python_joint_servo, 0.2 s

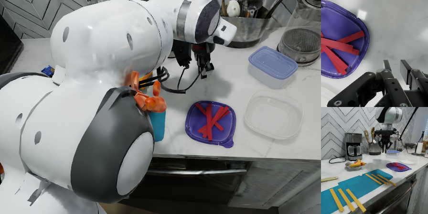R joints -11 6 -1 -111 0 118 50, 577 -119 112, 1 -1 -100, 88 48 1, 22. Camera 27 -191 702, 53 25 -81, 26 -96 -12
arm.servo_j([-0.195, 0.100, -0.011, -1.936, 0.002, 2.068, 0.865])
arm.gripper.move(0.022)

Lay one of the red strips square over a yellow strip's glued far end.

arm.servo_j([-0.197, 0.111, -0.009, -1.920, 0.002, 2.042, 0.848])
arm.gripper.move(0.021)
